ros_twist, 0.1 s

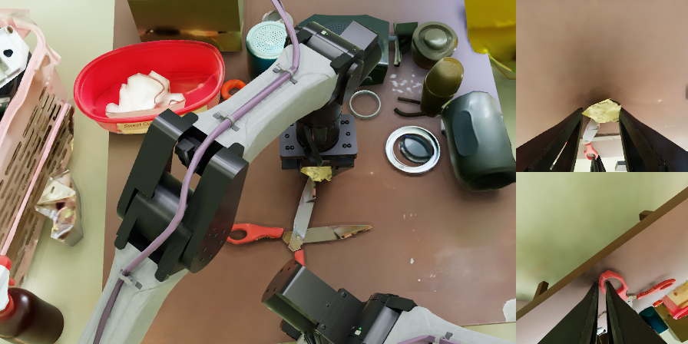R 153 -46 16, 32 20 -93, 41 86 32, 9. L 363 -56 24, -11 -3 -99, 3 -100 3, 45. Camera -15 -7 833, 42 4 -91, 2 -100 -4

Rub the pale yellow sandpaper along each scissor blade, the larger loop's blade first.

right_twist: {linear: {x: 0.000, y: 0.000, z: 0.000}, angular: {x: 0.00, y: 0.00, z: 0.00}}
right_gripper: {position: 0.000}
left_twist: {linear: {x: -0.050, y: 0.020, z: -0.001}, angular: {x: 0.00, y: 0.00, z: 0.00}}
left_gripper: {position: 0.034}
